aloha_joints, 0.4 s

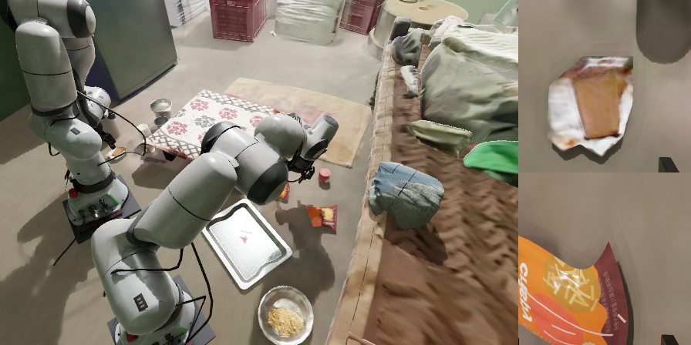R joints 0 56 15 -77 3 121 -39, 652 -85 83, -24 22 -95, 68 -66 -33, 88. L joints 20 17 40 -159 -78 167 108, 90 606 95, 8 5 -100, 45 -89 -1, 88. Camera 73 -608 1008, 41 52 -75, 79 -62 0
[0.357, 0.297, 0.703, -2.776, -1.353, 2.912, 1.886, 1.00, -0.004, 0.983, 0.268, -1.349, 0.047, 2.104, -0.676, 0.99]

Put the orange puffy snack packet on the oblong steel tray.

[0.379, 0.315, 0.699, -2.740, -1.381, 2.867, 1.915, 0.99, -0.004, 0.983, 0.268, -1.349, 0.047, 2.104, -0.676, 1.00]
